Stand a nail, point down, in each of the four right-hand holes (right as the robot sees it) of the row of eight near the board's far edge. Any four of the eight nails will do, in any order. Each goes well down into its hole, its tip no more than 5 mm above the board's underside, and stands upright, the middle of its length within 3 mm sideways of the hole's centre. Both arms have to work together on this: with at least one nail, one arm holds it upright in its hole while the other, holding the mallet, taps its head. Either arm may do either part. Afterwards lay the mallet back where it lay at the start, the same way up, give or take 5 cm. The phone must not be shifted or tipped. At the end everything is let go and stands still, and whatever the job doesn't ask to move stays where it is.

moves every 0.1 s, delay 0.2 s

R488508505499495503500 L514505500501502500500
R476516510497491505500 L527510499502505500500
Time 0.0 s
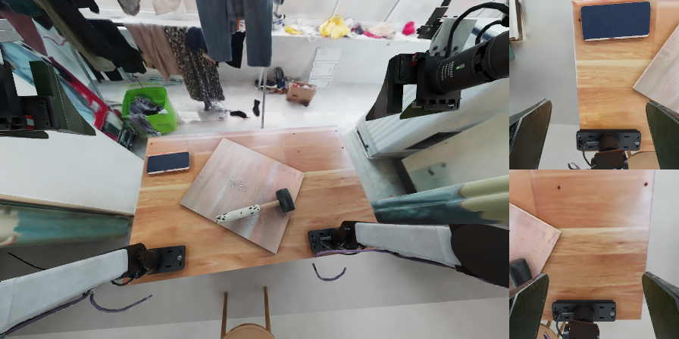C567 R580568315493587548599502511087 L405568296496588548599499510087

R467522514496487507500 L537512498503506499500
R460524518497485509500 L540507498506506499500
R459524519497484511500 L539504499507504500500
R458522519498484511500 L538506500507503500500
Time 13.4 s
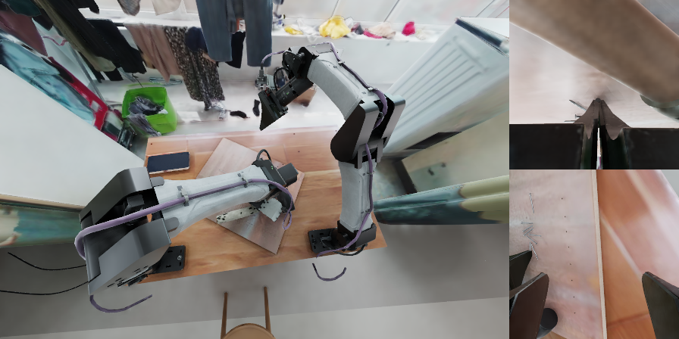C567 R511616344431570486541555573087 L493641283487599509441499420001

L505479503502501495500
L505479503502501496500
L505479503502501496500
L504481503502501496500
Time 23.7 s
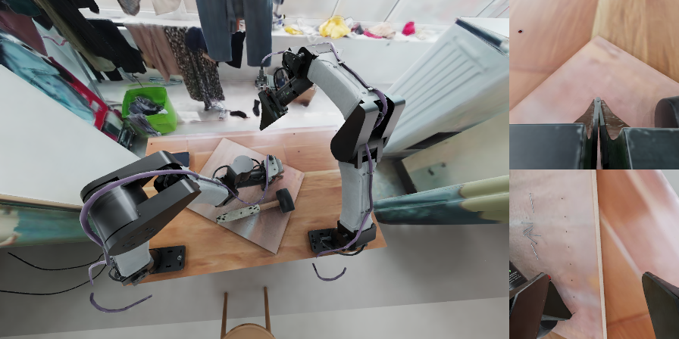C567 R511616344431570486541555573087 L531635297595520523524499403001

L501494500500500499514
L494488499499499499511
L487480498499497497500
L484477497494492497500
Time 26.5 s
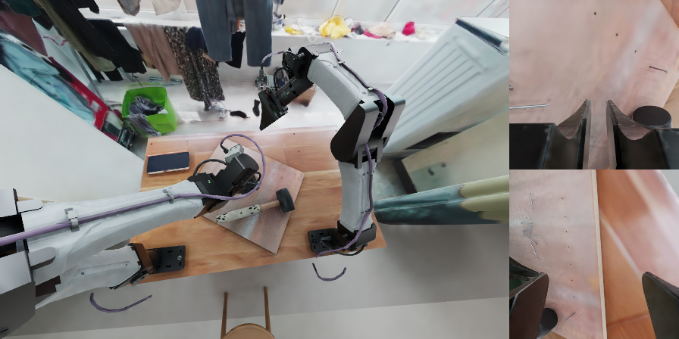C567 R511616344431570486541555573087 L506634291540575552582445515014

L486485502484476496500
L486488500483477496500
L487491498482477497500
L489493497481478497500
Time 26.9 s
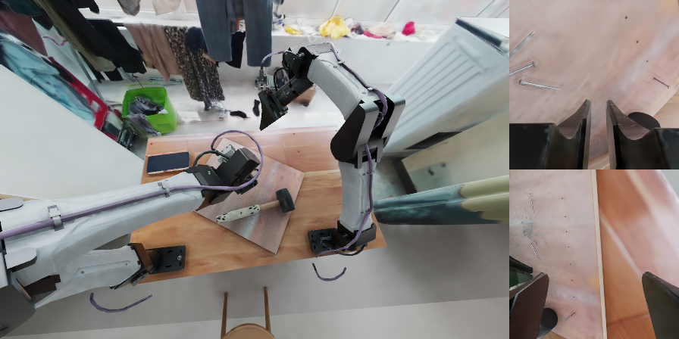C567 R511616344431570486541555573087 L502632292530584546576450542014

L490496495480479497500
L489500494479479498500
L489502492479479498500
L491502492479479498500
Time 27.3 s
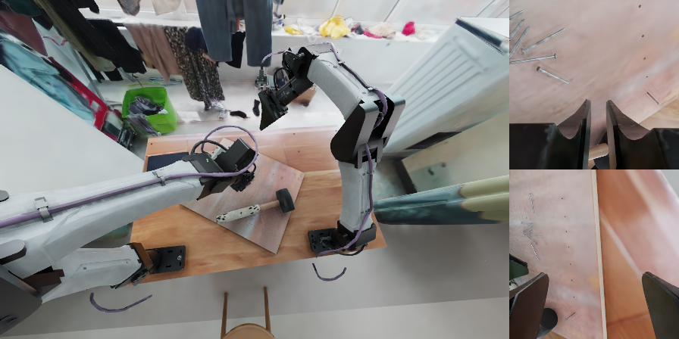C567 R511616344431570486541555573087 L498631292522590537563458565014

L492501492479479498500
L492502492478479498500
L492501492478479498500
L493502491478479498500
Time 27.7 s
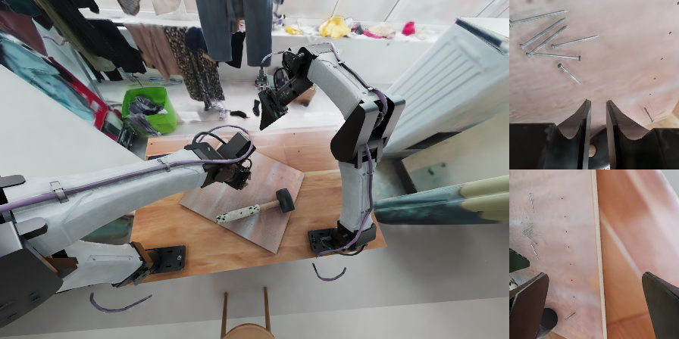C567 R511616344431570486541555573087 L495633292516596524547471583014

L494502490478479498500
L495503490483484498500
L496503491488490499500
L497503491492494499500
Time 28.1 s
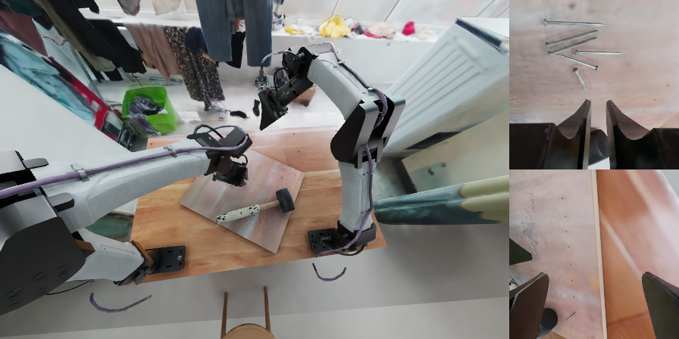C567 R511616344431570486541555573087 L493636292514599507527490596014

L497505492494497499500
L496506493495497499500
L496506493496498499500
L496505493496498500500
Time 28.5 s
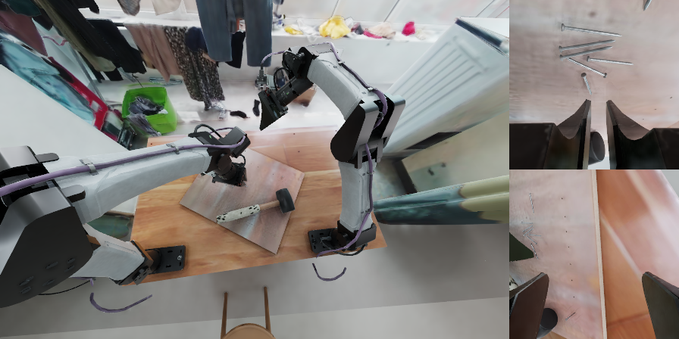C567 R511616344431570486541555573087 L492637291515599503523493597014

L498504493497499499500
L499503494497499499500
L499503494
L498503495
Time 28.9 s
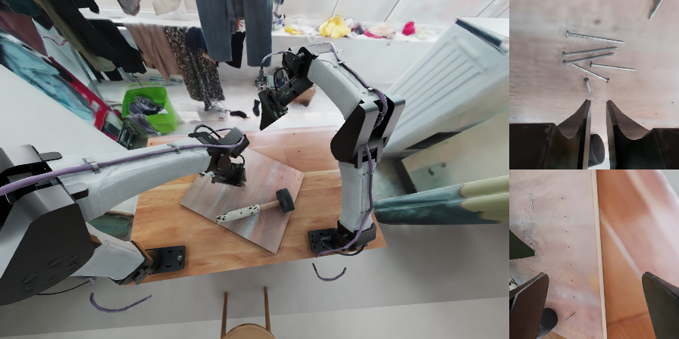C567 R511616344431570486541555573087 L492637291514599502522495597014

L498502495
L499501498
L501499499
hold
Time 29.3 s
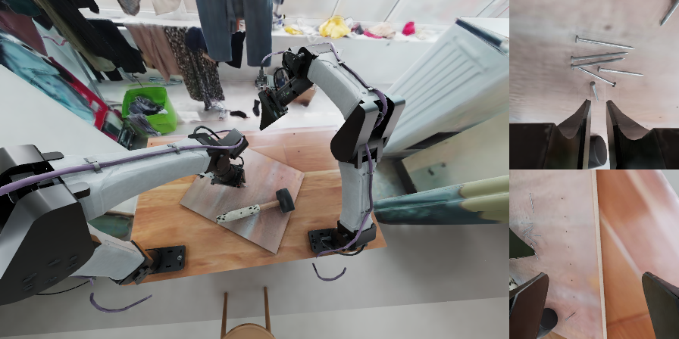C567 R511616344431570486541555573087 L491638290515599500522497598014

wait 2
L499500501
L498502501500499501500
L497504501
L497505500499499502500
L497508499
L497510499498500503500
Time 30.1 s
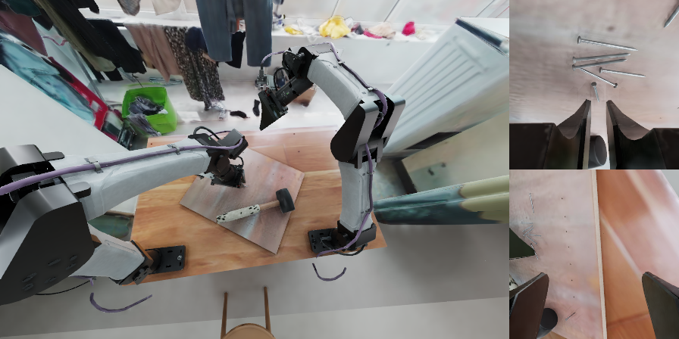C567 R511616344431570486541555573087 L491639290515599499521497598014

L497510499498500503500
L497507499
L498503500
L498502501
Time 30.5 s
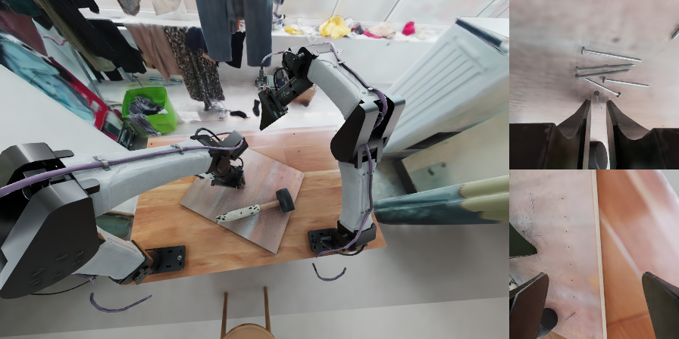C567 R511616344431570486541555573087 L491641289514599498521499598014

L498502501
L498502501
L498502501
L498501501
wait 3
L499500501500500500486
L499500500500500500486
L500500499500500500495
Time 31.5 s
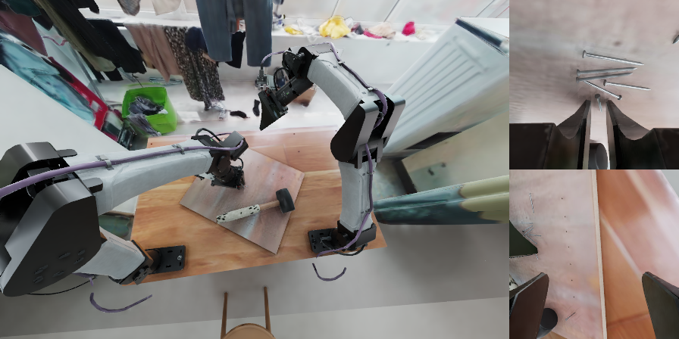C567 R511616344431570486541555573087 L491641289514599497520500598009

L500500499
L501496500501501500500
L502492501502501499500
L503484502504501497500
L504477504506501496500
L504477504505501496500
L504478504505501496500
L504480503505501496500
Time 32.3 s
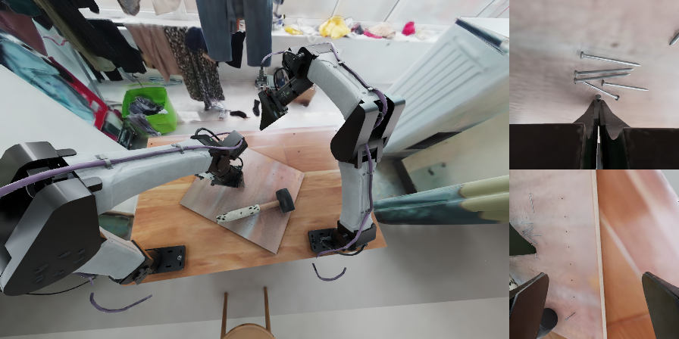C567 R511616344431570486541555573087 L491640290514599498520499598001

L504481503505501496500
L504482503505501496500
L504482503504501497500
L503486502503501497500
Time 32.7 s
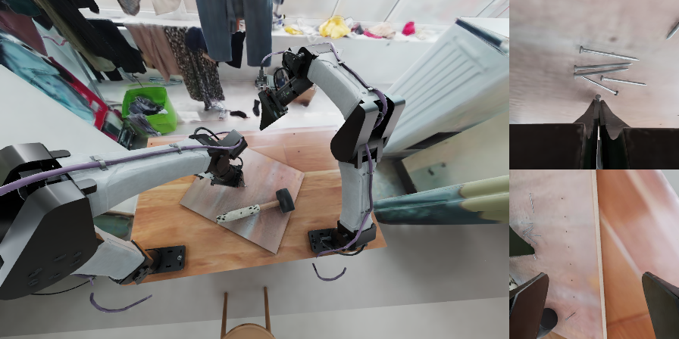C567 R511616344431570486541555573087 L491639290515599499520498598001

L502492501
L501496500
hold
hold
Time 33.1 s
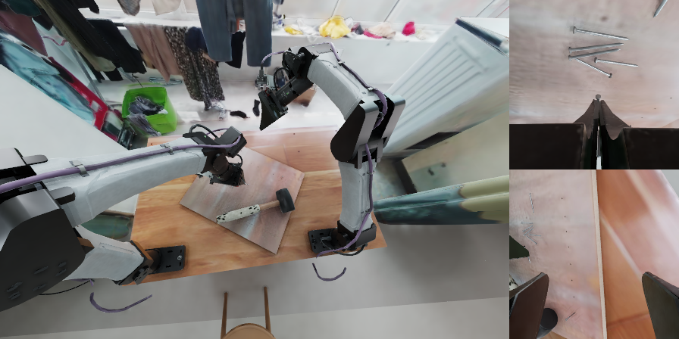C567 R511616344431570486541555573087 L491636291517599502520495598001

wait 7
L501497502507505501500
L502493503512510503500
L503490505518515504500
L505491506520518504500
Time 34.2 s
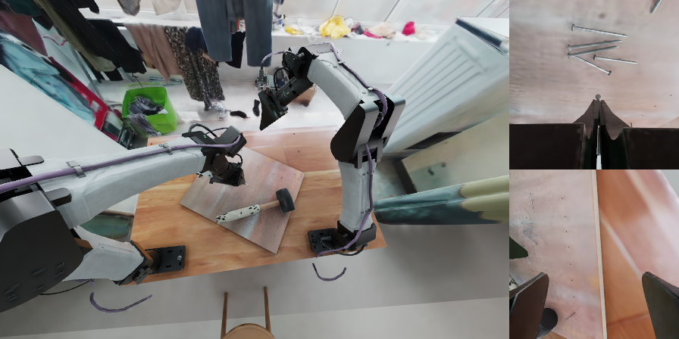C567 R511616344431570486541555573087 L491635291517598503522493597001

L506494507522519505500
L505497508522519505500
L505499508522519506500
L507498510523519506500
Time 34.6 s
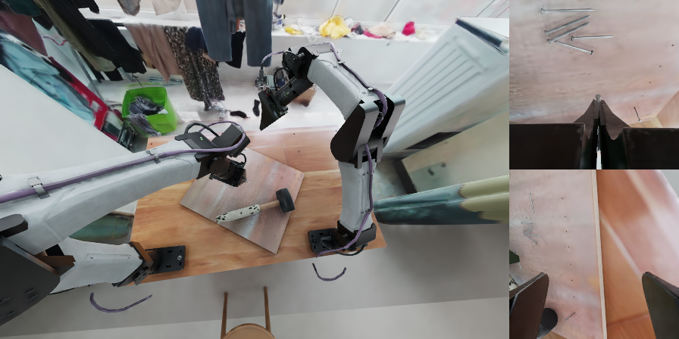C567 R511616344431570486541555573087 L493629292516597518538477589001

L509496511523519505500
L510496511524519505500
L511495512524519504500
L512495513525519504500
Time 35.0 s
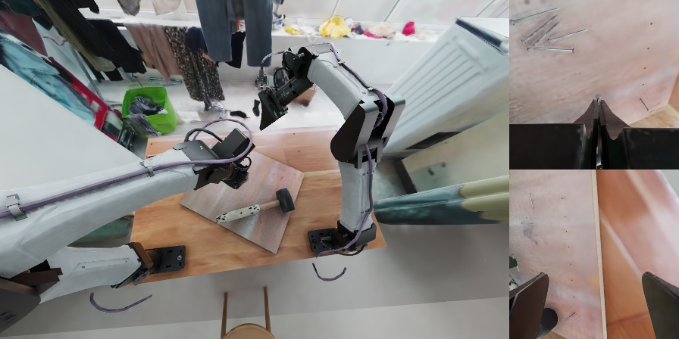C567 R511616344431570486541555573087 L494627293516593533556464574001

L514494514525519504500
L516494514525519504500
L518493514525519503500
L518492514526519503500
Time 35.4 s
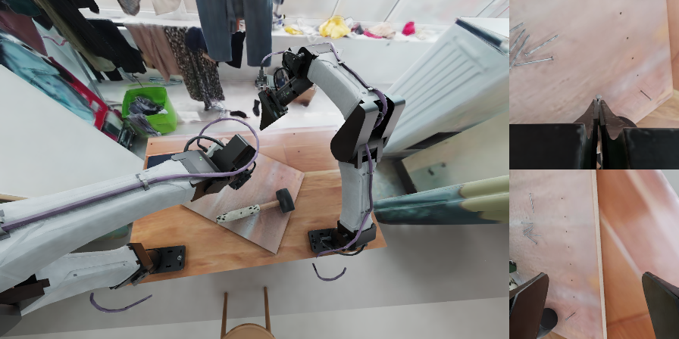C567 R511616344431570486541555573087 L497625294520586547571454554001

L518491514526519502500
L520490514527519502500
L521489514527518501500
L522489513527518501500
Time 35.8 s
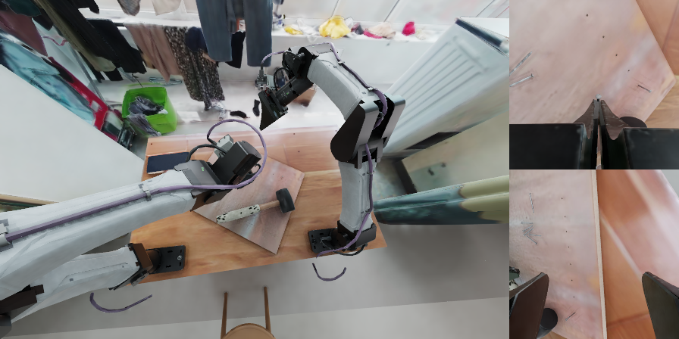C567 R511616344431570486541555573087 L501623296528575559582449525001

L522488513527519500500
L522487513527519500500
L523487512527519500500
L524488510527519500500
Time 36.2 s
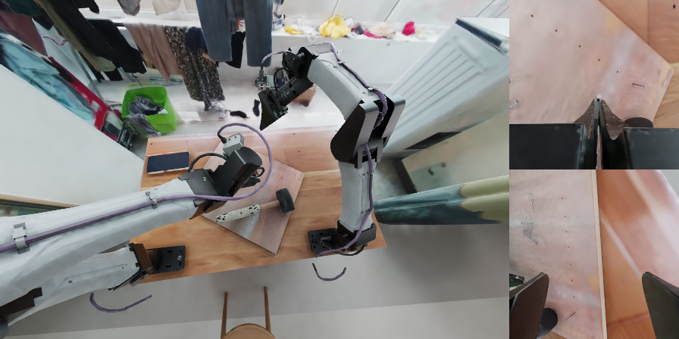C567 R511616344431570486541555573087 L505623298537564567587451499001

L525491508526520500500
L525494506526521500500
L525498505525521500500
L525501503524522501500
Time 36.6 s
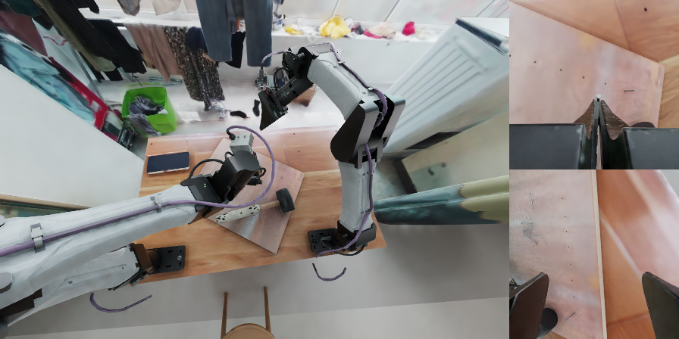C567 R511616344431570486541555573087 L509620300546551572586456476001

L525501501524522500500
L524500501525523500500
L522500500525523499500
L521500500525523499500
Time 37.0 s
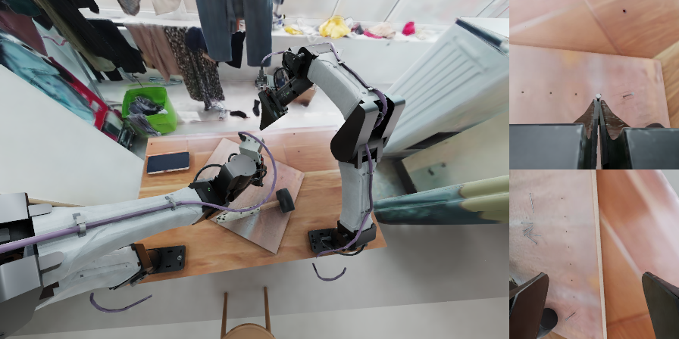C567 R511616344431570486541555573087 L513621301558540571581467452001

L519500499525522499500
L517500500526522499500
L515501498526522499500
L514503497526523499500
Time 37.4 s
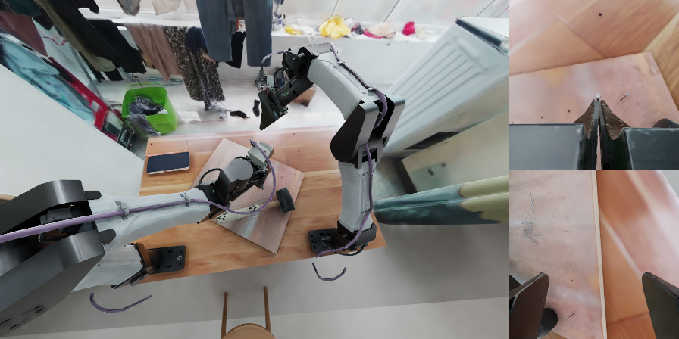C567 R511616344431570486541555573087 L519623301573529563568484428001

L512508497520517498500
L511511498514512497500
L509511497509507496500
L508509498506505495500
